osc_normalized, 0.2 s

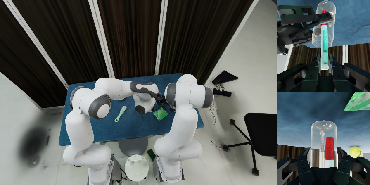R 489 -234 64, 59 64 -50, -73 68 0, 52. L 476 -209 161, 70 -46 -55, 48 87 -11, 14. Camera -192 -34 1235, 54 -2 -84, -7 -100 -2

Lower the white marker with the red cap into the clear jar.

[0.000, 0.000, 0.000, 0.000, 0.000, 0.000, 0.73, -0.001, -0.004, -0.003, 0.000, 0.000, 0.000, 1.00]
